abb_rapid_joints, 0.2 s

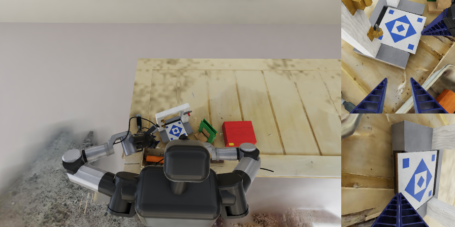R joints -55 -46 78 -120 -9 64 -102, 399 -19 34, 58 38 -72, 67 28 69, 3. L joints -40 80 -50 -133 53 42 65, 364 131 110, 44 -49 -75, -74 -67 0, 40. Camera -134 11 1269, 51 3 -86, 2 -100 -2
T_ROB_R: MoveAbsJ [-55.1,-45.7,77.5,-120.1,-8.7,63.7,-102.0], vmax, fine, tool0;
T_ROB_R: g_MoveTo 3.4;
T_ROB_L: MoveAbsJ [-39.9,80.3,-50.2,-132.7,53.1,41.7,64.8], vmax, fine, tool0;
T_ROB_L: g_MoveTo 40.3;

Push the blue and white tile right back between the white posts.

T_ROB_R: MoveAbsJ [-56.1,-44.6,77.3,-117.8,-10.1,62.8,-102.7], vmax, fine, tool0;
T_ROB_R: g_MoveTo 2.3;
